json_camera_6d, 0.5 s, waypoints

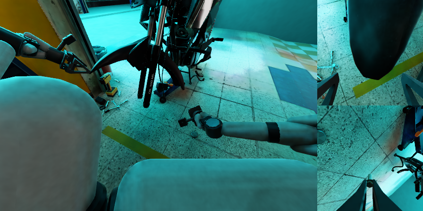R 219 59 673, 7 2 100, -41 -91 5, 8. L -363 -185 534, 61 21 76, 59 51 -62, 89. Base. Camera 819, 0 -69 -73
{"right": {"position": [0.219, 0.059, 0.673], "rotation": [-0.911, 0.408, 0.054, -0.406, -0.913, 0.049], "gripper": 0.008}, "left": {"position": [-0.363, -0.185, 0.534], "rotation": [0.523, -0.832, -0.187, 0.595, 0.513, -0.619], "gripper": 0.089}, "base": [0.000, 0.000, 0.000]}

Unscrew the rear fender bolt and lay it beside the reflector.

{"right": {"position": [0.257, 0.101, 0.710], "rotation": [-0.942, 0.329, 0.065, -0.319, -0.939, 0.128], "gripper": 0.000}, "left": {"position": [-0.345, -0.177, 0.556], "rotation": [0.516, -0.836, -0.188, 0.578, 0.501, -0.644], "gripper": 0.090}, "base": [0.000, 0.000, 0.000]}
